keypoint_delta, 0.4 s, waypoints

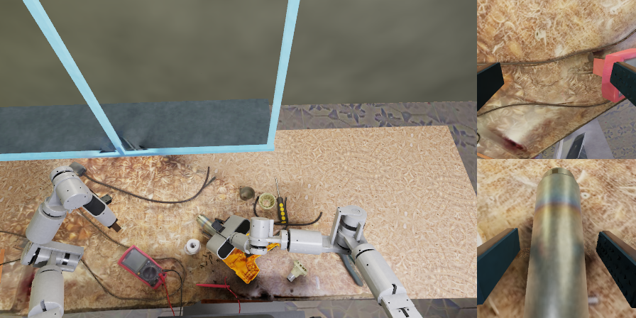R -102 1249 389, -52 73 44, 65 0 76, 65. L -447 1085 364, 3 100 -4, 80 -5 -60, 94. Camera 1274, 0 87 49, 100 0 0

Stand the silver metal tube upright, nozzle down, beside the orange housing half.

R499501499511501514487501486 L500500500
